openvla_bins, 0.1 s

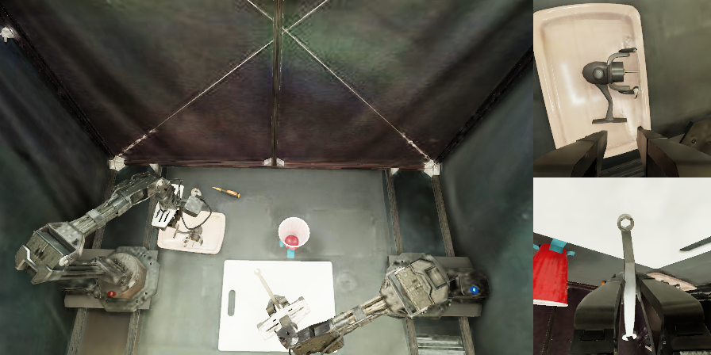R 25 365 1089, -24 -19 95, -85 51 -12, 10. L -288 144 1179, 9 62 78, -23 77 -59, 26. Camera 1239, 0 -44 -90

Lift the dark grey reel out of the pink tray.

128 128 128 128 128 128 0 127 128 130 130 128 129 113
